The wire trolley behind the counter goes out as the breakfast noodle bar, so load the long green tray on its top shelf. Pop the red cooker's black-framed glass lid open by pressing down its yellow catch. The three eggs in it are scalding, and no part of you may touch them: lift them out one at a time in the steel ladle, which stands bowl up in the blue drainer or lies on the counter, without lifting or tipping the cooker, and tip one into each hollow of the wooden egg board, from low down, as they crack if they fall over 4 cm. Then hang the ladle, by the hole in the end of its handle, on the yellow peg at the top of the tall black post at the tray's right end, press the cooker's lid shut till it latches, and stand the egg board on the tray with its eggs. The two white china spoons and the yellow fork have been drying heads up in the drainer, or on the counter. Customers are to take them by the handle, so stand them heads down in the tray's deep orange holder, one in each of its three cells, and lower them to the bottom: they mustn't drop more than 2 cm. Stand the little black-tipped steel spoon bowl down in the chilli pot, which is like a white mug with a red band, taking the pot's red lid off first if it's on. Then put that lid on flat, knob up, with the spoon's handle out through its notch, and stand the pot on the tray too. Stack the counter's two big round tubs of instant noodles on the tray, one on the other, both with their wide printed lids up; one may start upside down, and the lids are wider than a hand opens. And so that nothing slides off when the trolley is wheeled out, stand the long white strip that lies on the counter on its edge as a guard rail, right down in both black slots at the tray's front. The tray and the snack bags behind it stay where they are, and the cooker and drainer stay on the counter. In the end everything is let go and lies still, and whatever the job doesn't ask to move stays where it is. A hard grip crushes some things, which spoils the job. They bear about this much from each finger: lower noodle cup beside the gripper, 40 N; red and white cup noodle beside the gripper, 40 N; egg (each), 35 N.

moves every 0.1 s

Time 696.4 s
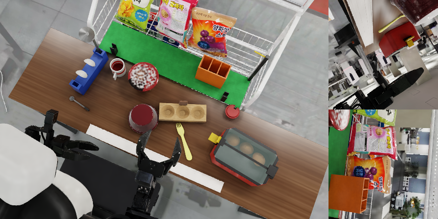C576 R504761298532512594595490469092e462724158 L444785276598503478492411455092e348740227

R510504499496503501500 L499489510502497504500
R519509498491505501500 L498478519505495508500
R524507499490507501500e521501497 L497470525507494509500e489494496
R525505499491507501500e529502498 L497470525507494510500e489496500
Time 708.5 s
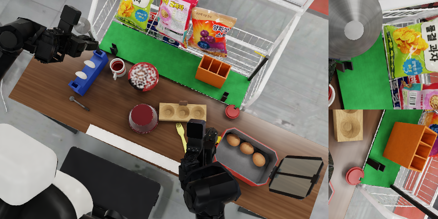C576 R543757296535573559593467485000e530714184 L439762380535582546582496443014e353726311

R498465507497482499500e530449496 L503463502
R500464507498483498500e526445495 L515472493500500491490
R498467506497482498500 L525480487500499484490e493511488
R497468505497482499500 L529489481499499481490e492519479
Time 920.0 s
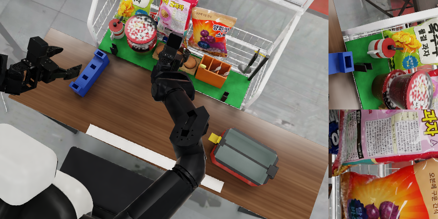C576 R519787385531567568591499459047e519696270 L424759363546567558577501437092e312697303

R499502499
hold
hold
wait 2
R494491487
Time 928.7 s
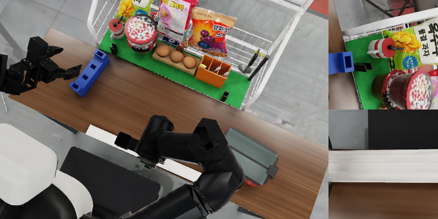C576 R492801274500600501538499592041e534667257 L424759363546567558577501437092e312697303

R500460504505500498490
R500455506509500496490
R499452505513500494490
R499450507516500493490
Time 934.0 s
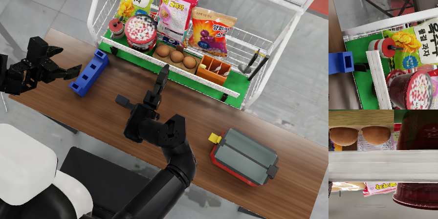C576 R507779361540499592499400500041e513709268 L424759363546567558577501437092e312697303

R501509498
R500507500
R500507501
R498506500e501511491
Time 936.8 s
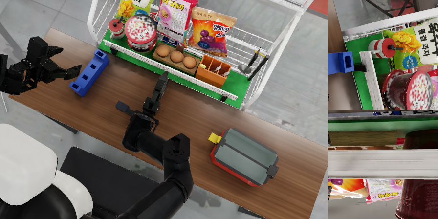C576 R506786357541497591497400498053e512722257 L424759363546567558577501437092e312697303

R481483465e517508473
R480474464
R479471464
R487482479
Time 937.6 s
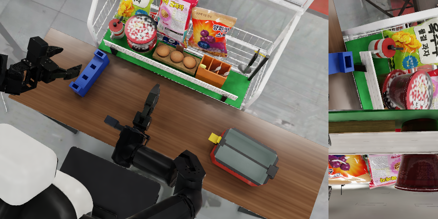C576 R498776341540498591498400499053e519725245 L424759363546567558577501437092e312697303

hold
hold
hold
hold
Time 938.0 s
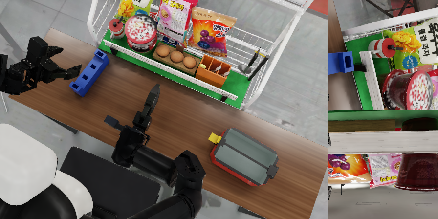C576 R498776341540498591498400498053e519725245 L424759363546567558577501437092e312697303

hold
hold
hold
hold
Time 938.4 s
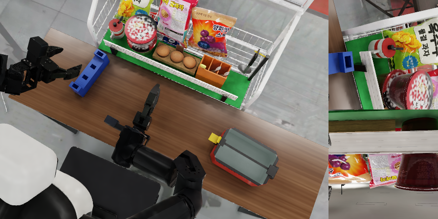C576 R498776341541498591498400498053e519725245 L424759363546567558577501437092e312697303

hold
hold
hold
hold
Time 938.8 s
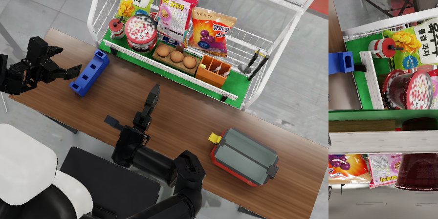C576 R498776341540498591498400498053e519725245 L424759363546567558577501437092e312697303

done
